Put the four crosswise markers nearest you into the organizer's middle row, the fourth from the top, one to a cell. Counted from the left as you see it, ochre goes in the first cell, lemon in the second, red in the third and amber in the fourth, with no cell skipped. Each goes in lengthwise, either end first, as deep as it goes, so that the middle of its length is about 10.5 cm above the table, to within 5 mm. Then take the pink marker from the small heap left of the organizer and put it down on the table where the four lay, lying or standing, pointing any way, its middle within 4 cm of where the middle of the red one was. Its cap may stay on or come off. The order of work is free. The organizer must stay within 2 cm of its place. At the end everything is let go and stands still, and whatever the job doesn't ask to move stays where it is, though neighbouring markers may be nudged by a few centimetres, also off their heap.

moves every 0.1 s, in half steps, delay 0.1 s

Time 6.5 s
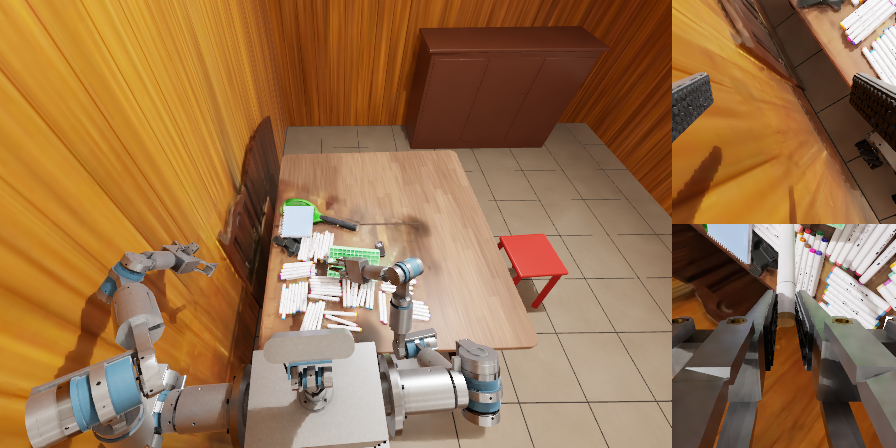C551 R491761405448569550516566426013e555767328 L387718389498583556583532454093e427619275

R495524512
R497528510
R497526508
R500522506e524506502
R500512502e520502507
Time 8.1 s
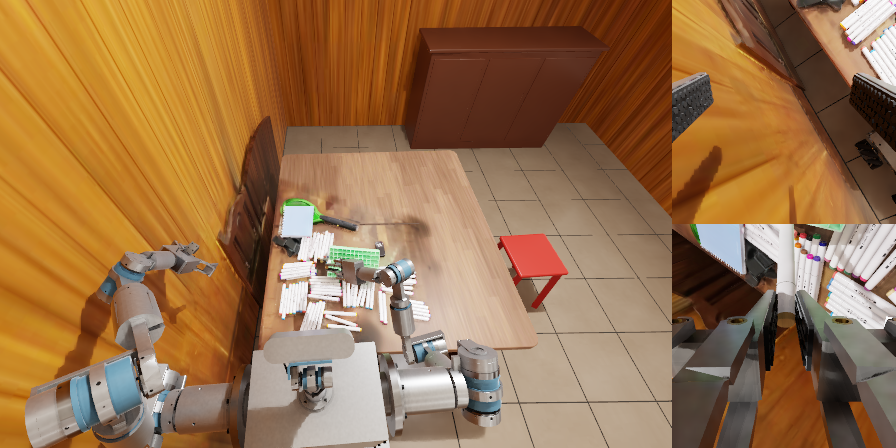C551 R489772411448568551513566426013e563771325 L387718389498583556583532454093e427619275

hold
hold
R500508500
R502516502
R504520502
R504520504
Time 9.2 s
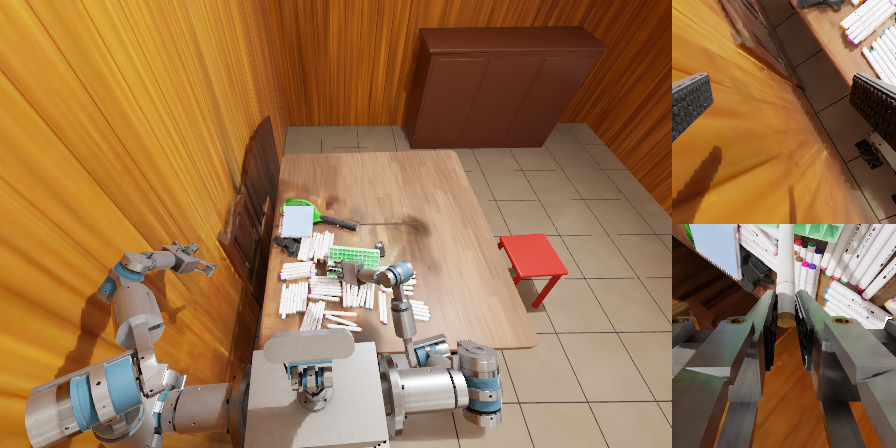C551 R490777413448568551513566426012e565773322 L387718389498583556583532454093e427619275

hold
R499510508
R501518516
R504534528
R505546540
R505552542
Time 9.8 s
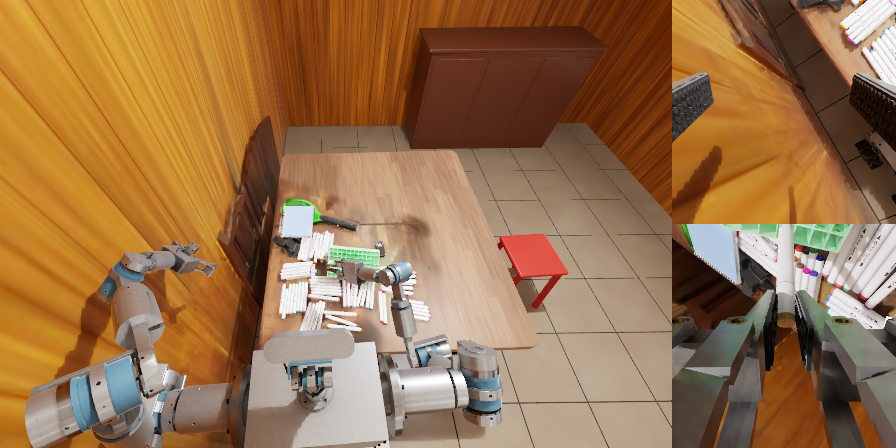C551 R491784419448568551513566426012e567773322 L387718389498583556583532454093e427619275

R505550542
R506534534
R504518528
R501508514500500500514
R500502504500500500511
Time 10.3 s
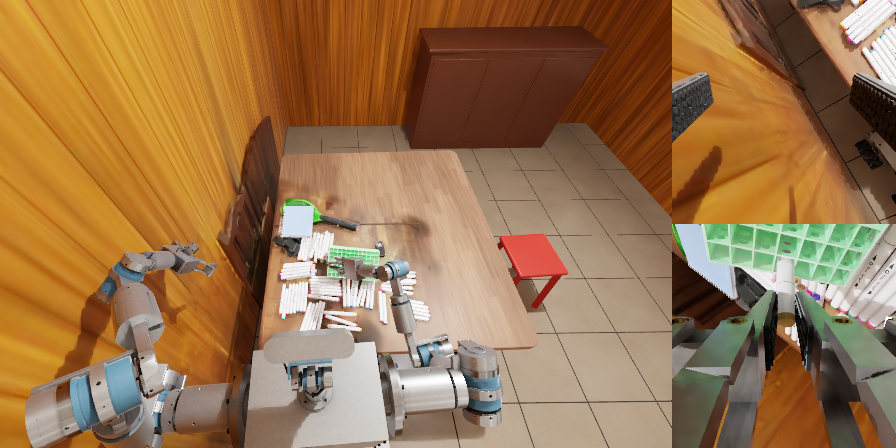C551 R491792426448568551513565425013e568773323 L387718389498583556583532454093e427619275

R500500500500500500510
hold
hold
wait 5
R504492496
R511486491
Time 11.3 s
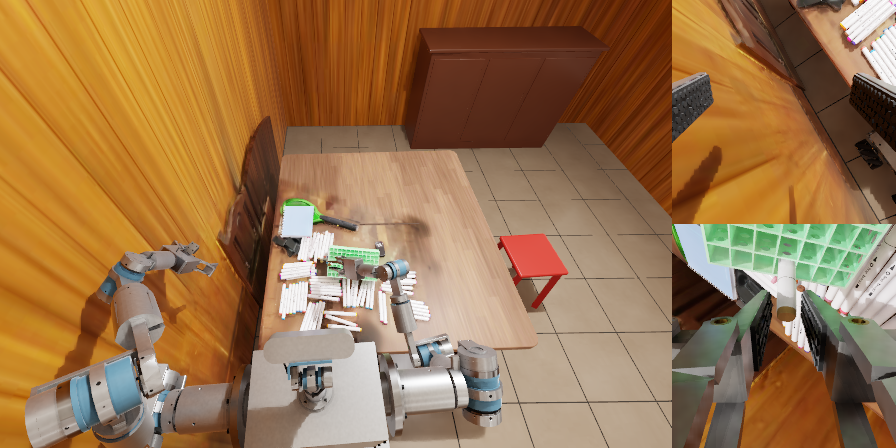C551 R491792426448568551513566426022e569773323 L387718389498583556583532454093e427619275

R519478481
R526472476500498498500
R528480474506486494500
R530490474511478491500
R534506472517468485500
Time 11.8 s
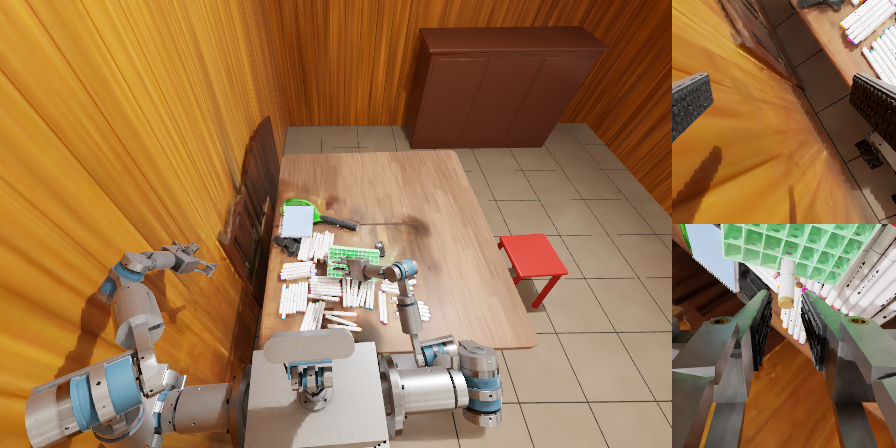C551 R498786420446568549522568431022e576774322 L387718389498583556583532454093e427619275

R534518472521456481500
R541526465528446478500
R545528461534440476500
R551532454540432477500
R556534450544426477500
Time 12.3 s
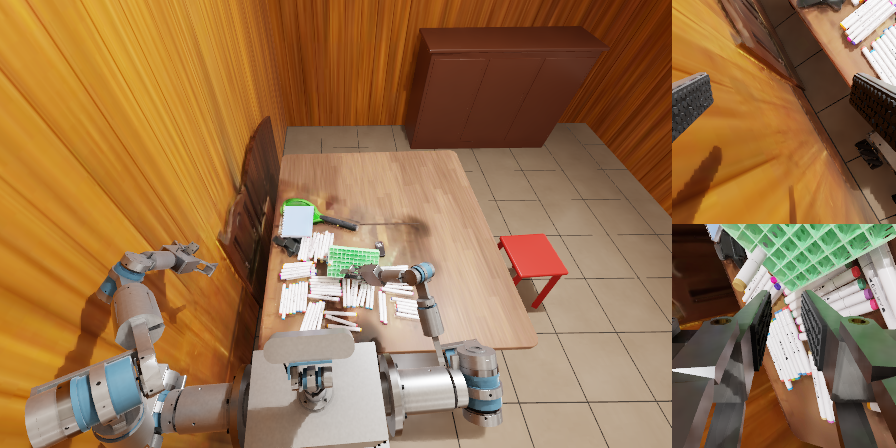C551 R508792410436567538564574479022e596774319 L387718389498583556583532454093e427619275

R558538444550426479500
R558538442551424482500
R561540438553424484500
R558536440555426488500
R556538440553432492500
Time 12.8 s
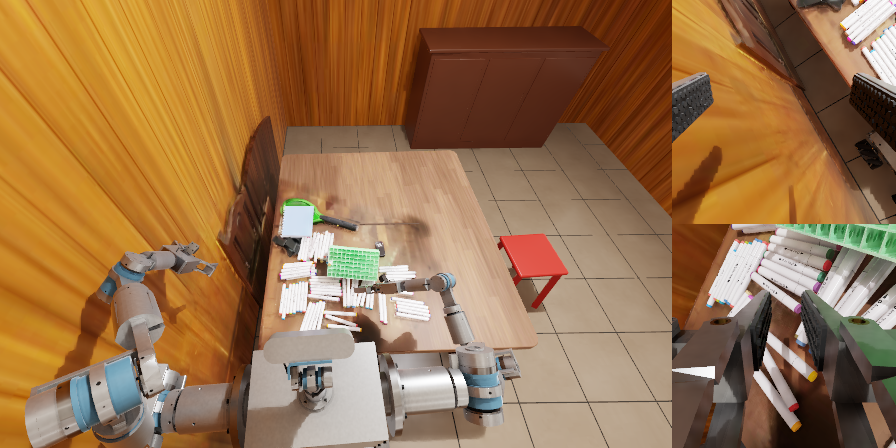C551 R523801395425563521559549563022e618771309 L387718389498583556583532454093e427619275

R554536442553434494500
R544538449546442497500
R535538456542450501500
R518544467536460503500
R506548476528468502500
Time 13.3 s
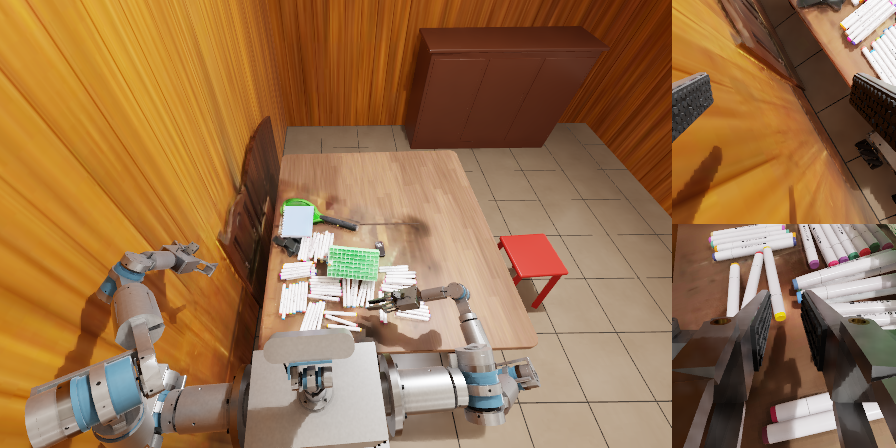C551 R534812384419558509517509598022e626768302 L387718389498583556583532454093e427619275

R491544489518478501500
R484540497510488501500
R484526503506494500500
R486516505
R492506503
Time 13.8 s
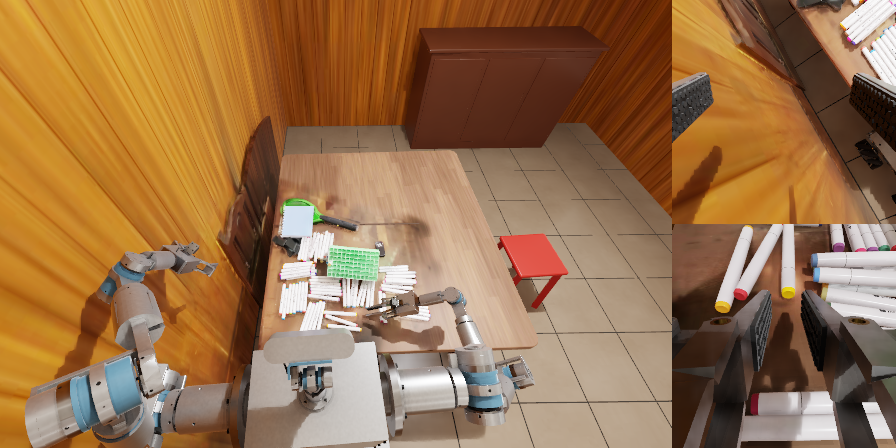C551 R531820382418557504505500600022e623770302 L387718389498583556583532454093e427619275

hold
hold
hold
R492506501
R482512501
R470520500
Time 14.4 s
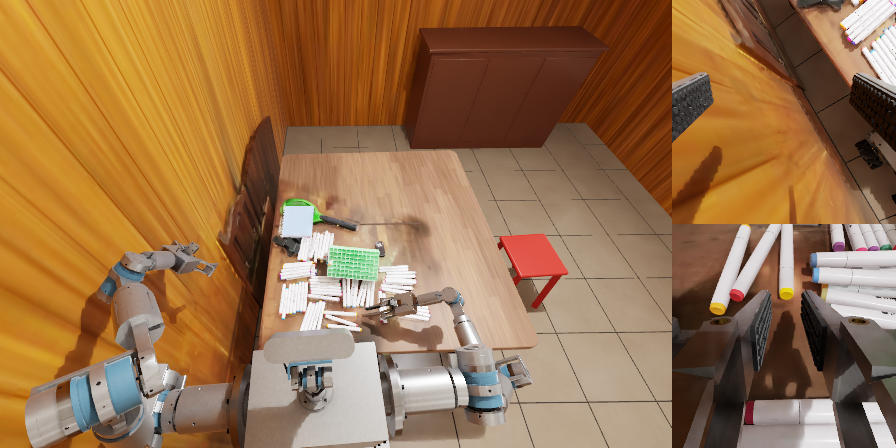C551 R529822382418557504505500600022e621771303 L387718389498583556583532454093e427619275

R460524501500502500500
R460522501
R464518501
R468512502
R472510500
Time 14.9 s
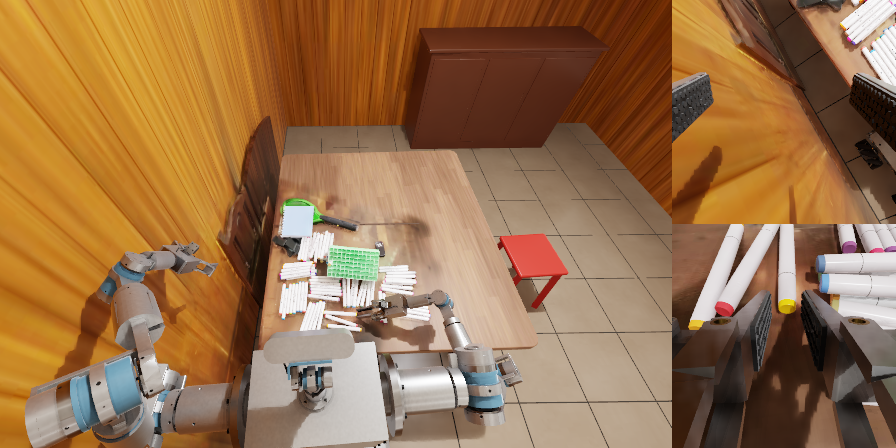C551 R520827383418557505506500600022e616773304 L387718389498583556583532454093e427619275

R478506500
R484504501
R492502501500500500478
R498500500500500500478
R500500500500500500488
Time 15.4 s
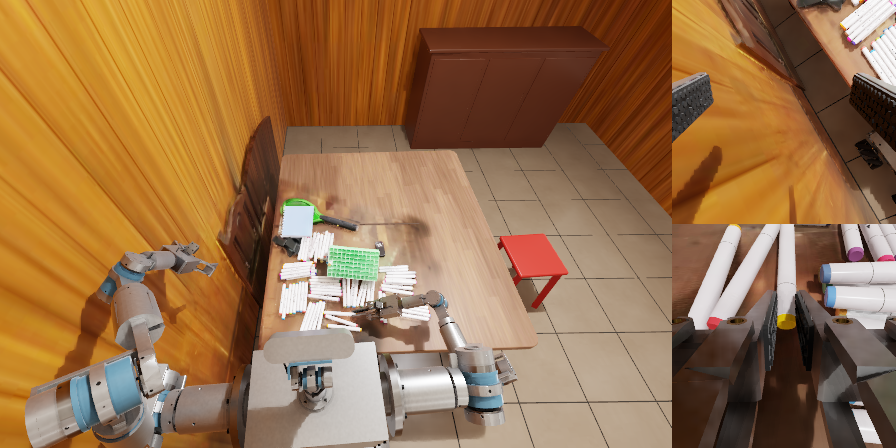C551 R516828383418557505506500600013e614774304 L387718389498583556583532454093e427619275

R500500500500500500488
R500500500500500500488
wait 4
R500490498498502500490
R500478498
R502456496490510499490
R506436494482520499490
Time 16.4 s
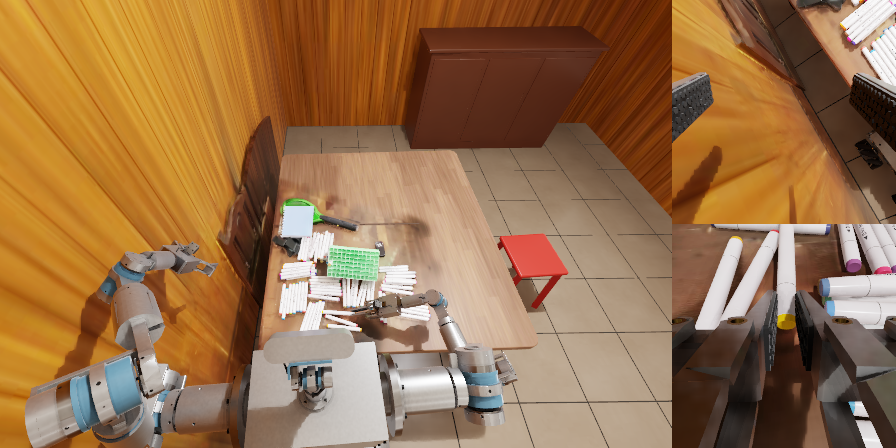C551 R515823382418557506510504599013e615774304 L387718389498583556583532454093e427619275

R508424495474530498490
R506418494466538498490
R502420498458548499490
R498426502452556501490
R487424509450564504490
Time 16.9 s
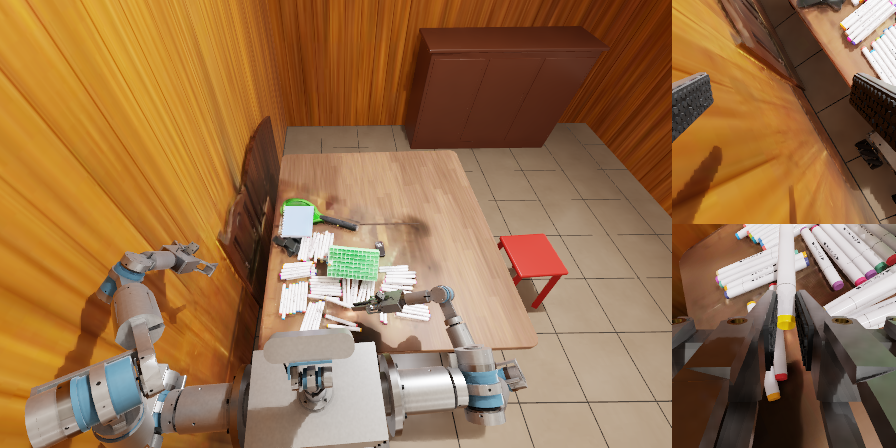C551 R516802381423562516548539579012e616773304 L387718389498583556583532454093e427619275

R479418515447570506490
R466412524447574510490
R462406533447576512490
R455406543449578518490
R452408551452578521490
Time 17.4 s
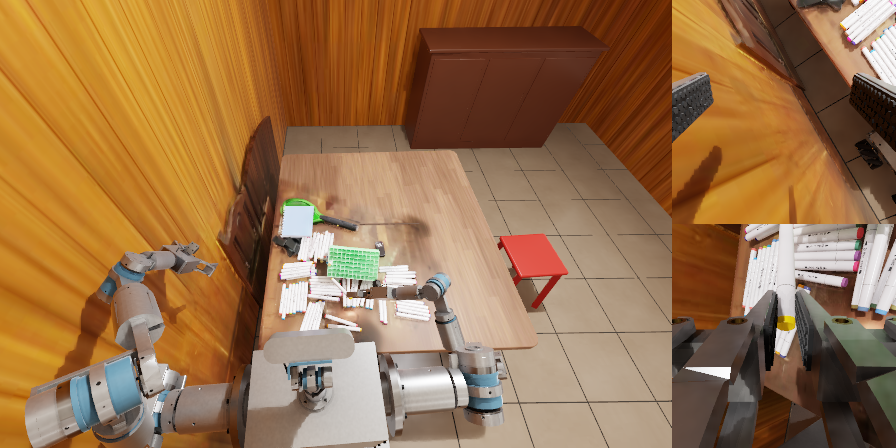C551 R509780388434568533572570500012e601773316 L387718389498583556583532454093e427619275

R454416555456574521490
R456422557460572523490
R462440553466564524490
R468456550472558522490
R475482538477548518490
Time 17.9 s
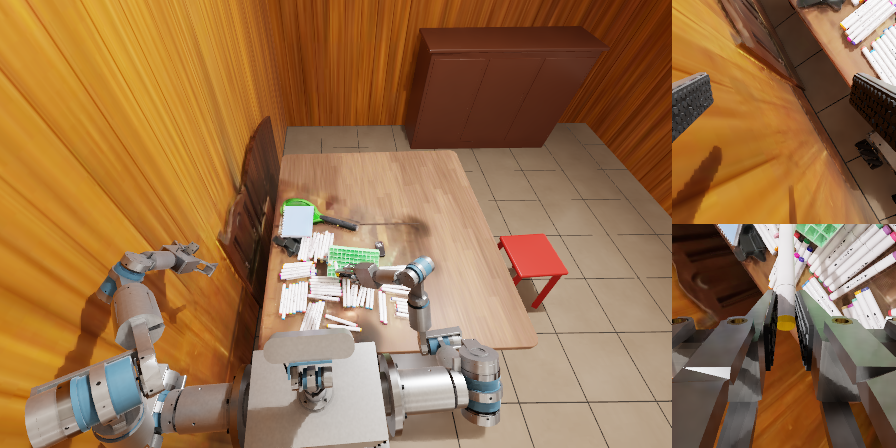C551 R499763403446570547533569436012e574769332 L387718389498583556583532454093e427619275

R476498530483538517490
R484516523489526511490
R489526519494514506490
R495532516496506504490
R497534512
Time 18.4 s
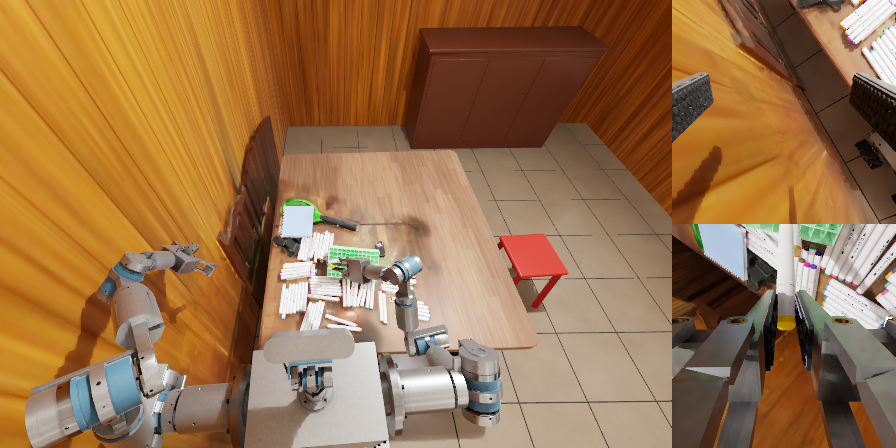C551 R495767409450570551512564424012e565769330 L387718389498583556583532454093e427619275

R497532510
R497528508
R500514504
R500504502
hold
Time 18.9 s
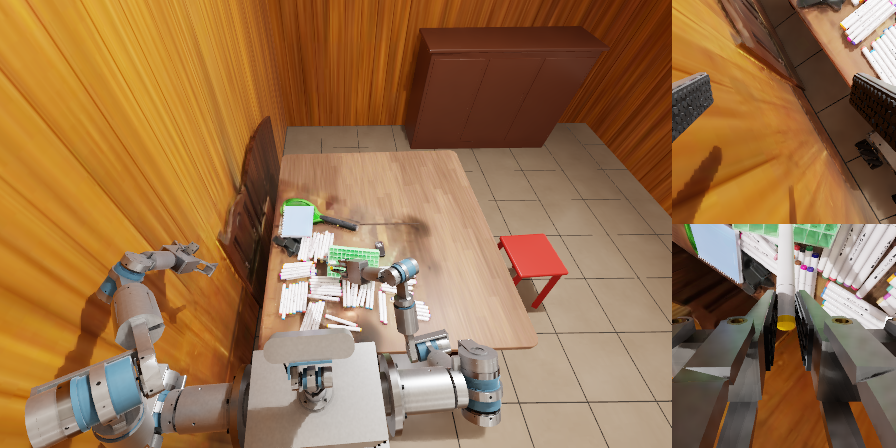C551 R494772410450570551512564424012e566771326 L387718389498583556583532454093e427619275

hold
R500508502
R500514506
R499518508
R499518508
R499516508
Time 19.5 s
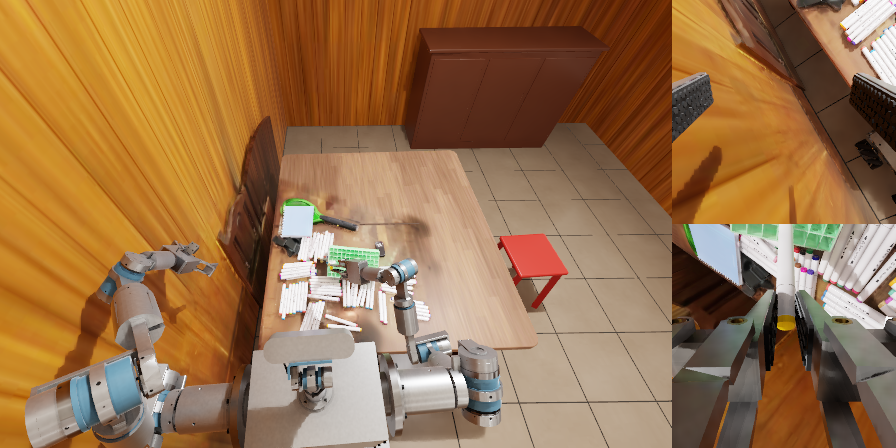C551 R494775412450570551512564424012e566772325 L387718389498583556583532454093e427619275

R499514508
R500508506
hold
hold
hold
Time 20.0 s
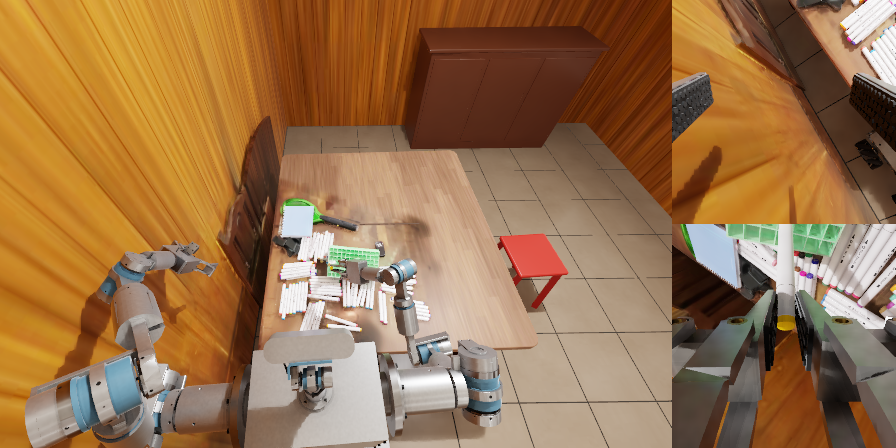C551 R494777413450570551512564424012e567772324 L387718389498583556583532454093e427619275

R502510506
R501518514
R504534528
R505548538
R505554540
R505552542
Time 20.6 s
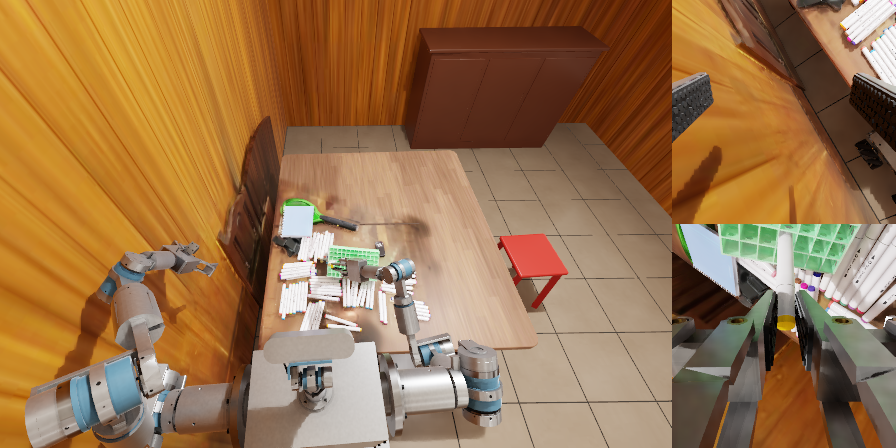C551 R495787421450570551512564424012e569773324 L387718389498583556583532454093e427619275

R506538532
R502524522
R501510512500500500514
R500502504500500500511
R500500500500500500510
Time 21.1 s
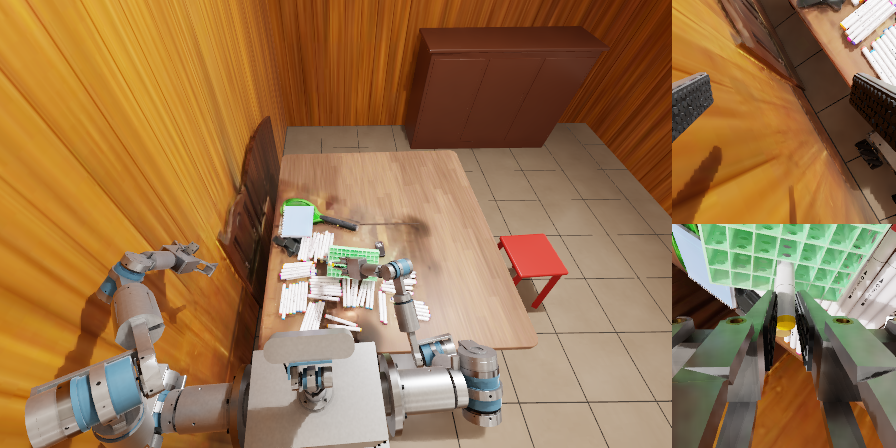C551 R496793426450570551512564424021e570773323 L387718389498583556583532454093e427619275

hold
hold
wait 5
R504492494
R509486489
R517478481
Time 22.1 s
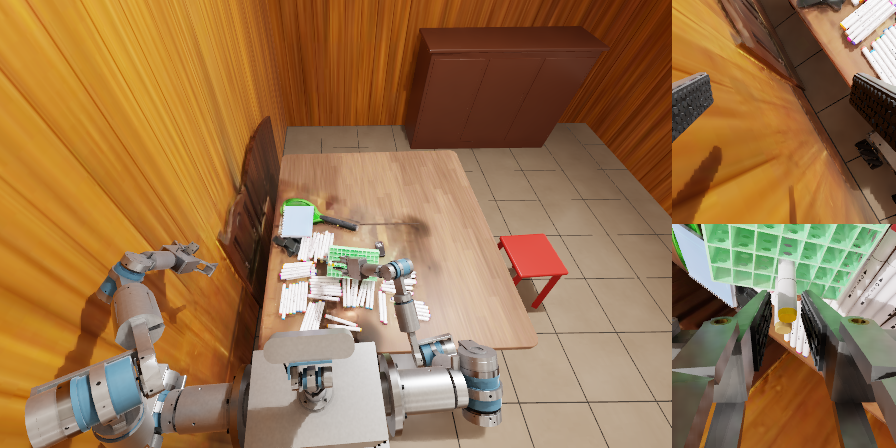C551 R496791425450570551512564424022e572774323 L387718389498583556583532454093e427619275

R524470476502498498500
R528480470509486493500
R532494466513476489500
R537510459521464483500
R537522453528452478500
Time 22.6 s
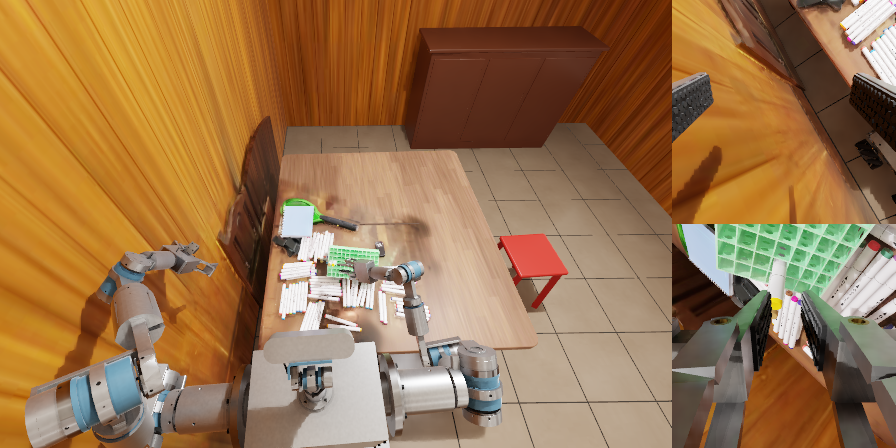C551 R504787417446569549531570436022e583775320 L387718389498583556583532454093e427619275

R544532443534442474500
R551534435540436471500
R557538426548432471500
R558540420552426472500
R560542416554426472500
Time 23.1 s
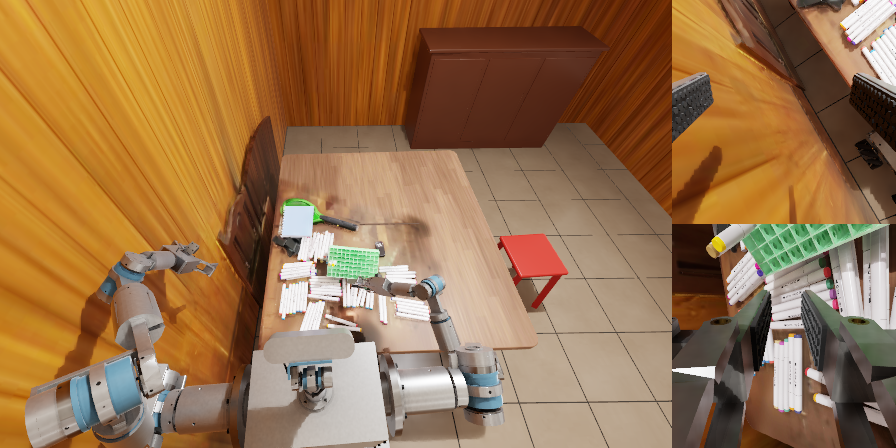C551 R516796399436565541572569503022e611774305 L387718389498583556583532454093e427619275

R560542414558426472500
R560542412558430476500
R558542414558432480500
R547544425551440484500
R541546433549448485500
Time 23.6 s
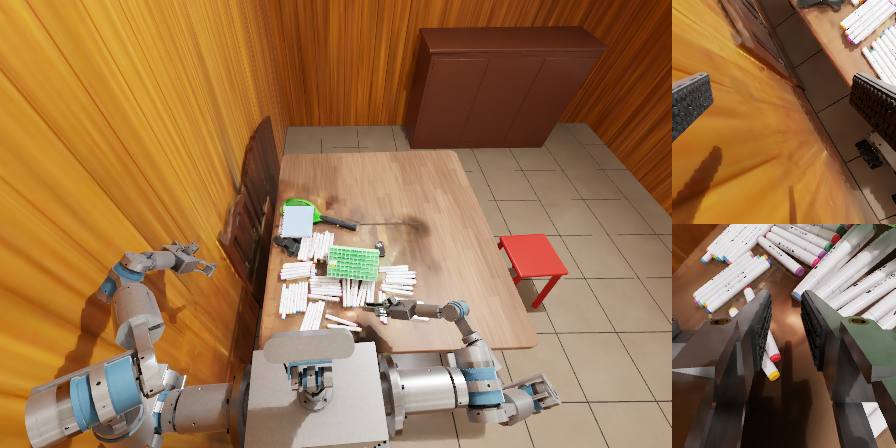C551 R530806378426560530555529578022e635764285 L387718389498583556583532454093e427619275

R525550452541458491500
R513554465533466492500
R497546484520478495500
R488540495512488499500
R488526505506494500500
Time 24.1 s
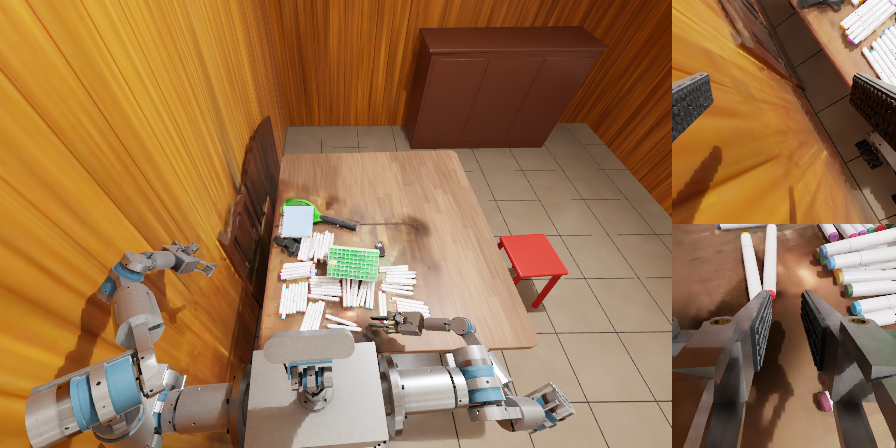C551 R533819370422557525531500595022e637761277 L387718389498583556583532454093e427619275

R487516507
R494508506
hold
hold
hold
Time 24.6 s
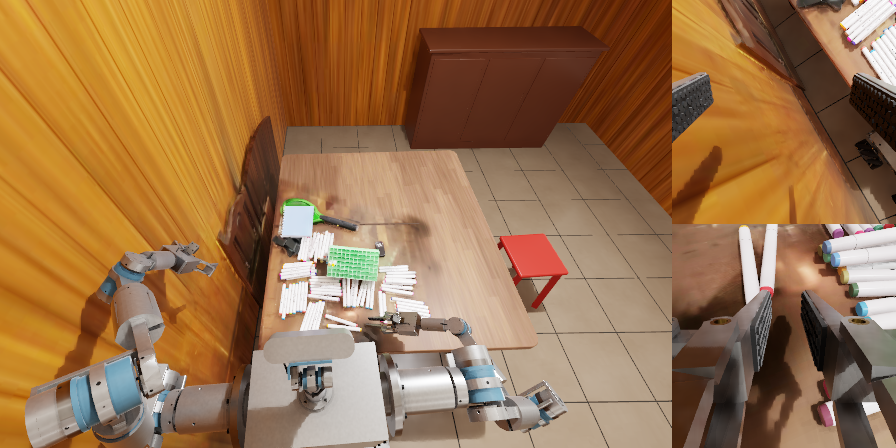C551 R532821371422557525531500595022e634764278 L387718389498583556583532454093e427619275

hold
R492504501
R486510503
R475518506
R467524510
R470520504
R474514498
